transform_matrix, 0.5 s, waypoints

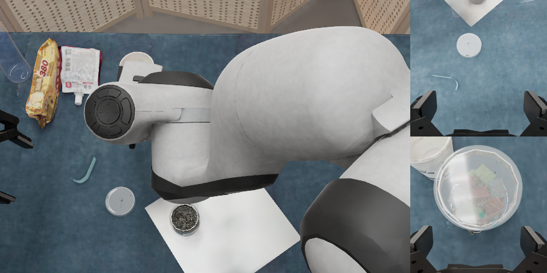R 451 126 83, 41 -5 -91, -12 -99 0, 85. L 289 319 205, -5 -42 -91, -99 12 0, 85. Camera 71 7 896, 39 2 -92, 5 -100 0
right matrix: 0.906 -0.118 0.407 0.451 -0.109 -0.993 -0.045 0.126 0.410 -0.004 -0.912 0.083; gripper: 0.085
left matrix: -0.106 -0.993 -0.051 0.289 -0.900 0.118 -0.421 0.319 0.424 0.001 -0.906 0.205; gripper: 0.085

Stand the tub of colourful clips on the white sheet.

right matrix: 0.905 -0.119 0.408 0.477 -0.109 -0.993 -0.048 0.122 0.410 -0.002 -0.912 0.033
left matrix: -0.106 -0.993 -0.051 0.289 -0.900 0.118 -0.420 0.319 0.423 0.002 -0.906 0.205
